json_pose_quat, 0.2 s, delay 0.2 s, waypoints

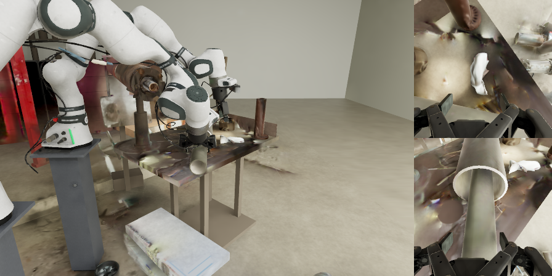R 593 102 57, 0 61 -79, 100 -4 -2, 89. L 730 369 123, 17 3 -99, 16 -99 0, 89. Camera 592 -945 471, 4 95 -32, 100 -4 0
{"right": {"position": [0.593, 0.102, 0.057], "rotation": [0.231, -0.684, -0.655, -0.224], "gripper": 0.089}, "left": {"position": [0.730, 0.369, 0.123], "rotation": [0.006, -0.993, -0.079, -0.085], "gripper": 0.089}}

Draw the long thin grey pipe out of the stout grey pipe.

{"right": {"position": [0.602, 0.120, 0.039], "rotation": [0.223, -0.687, -0.651, -0.233]}, "left": {"rotation": [0.005, -0.993, -0.077, -0.091]}}
